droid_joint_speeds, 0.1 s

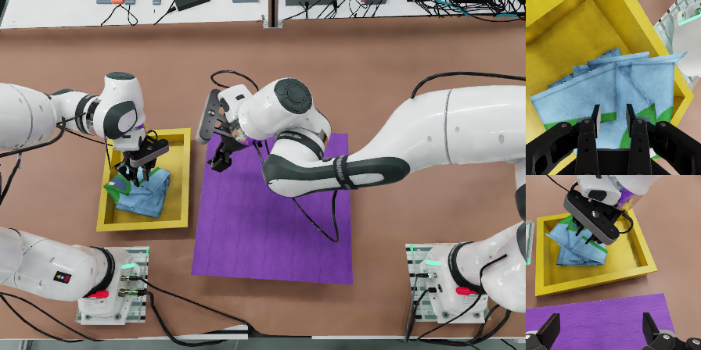R joints 41 19 26 -109 -2 159 -14, 299 169 279, 11 56 -82, 98 -19 1, 89. L joints -16 2 0 -148 -1 119 113, 275 438 90, -51 13 -85, -64 60 48, 34. Camera -42 23 1043, 32 2 -95, -1 -100 -3

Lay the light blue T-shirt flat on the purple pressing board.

[0.00, 0.00, 0.00, 0.00, 0.00, 0.00, 0.00, 0.00, 0.00, -0.01, 0.00, 0.00, 0.03, -0.01, 0.02, 0.62]
